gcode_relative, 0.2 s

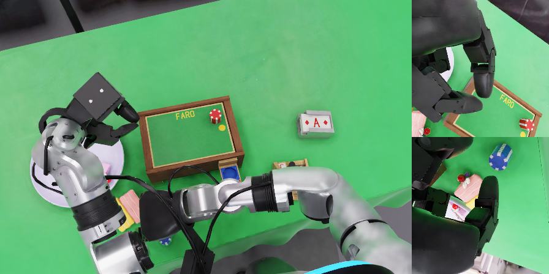R 209 91 46, 12 -2 -99, -2 100 -2, 39, tips 13 56 133, 12 104 127, -32 41 64. L 370 87 203, -28 -70 -66, -96 24 15, 5, tips 7 -79 119, 7 -91 127, -39 -44 57. Camera 72 59 771, 38 -13 -92, -34 -94 0

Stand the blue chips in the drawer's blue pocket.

T1 G91 G1 X-4.0 Y4.6 Z-0.6 A0.1 B1.7 C0.5 S46.4
T2 G91 G1 X0.0 Y0.0 Z0.0 A0.0 B0.0 C0.0 S2.9
